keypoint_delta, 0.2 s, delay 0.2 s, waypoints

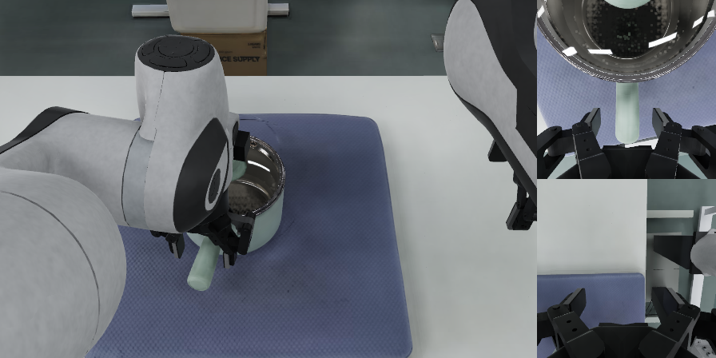R 252 527 419, 0 100 -1, -2 -1 -100, 85. L -84 701 452, 0 100 -1, 97 0 -23, 58. Camera 839, 0 77 63, 100 0 0

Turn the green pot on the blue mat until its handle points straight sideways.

L500510500458501512542501492
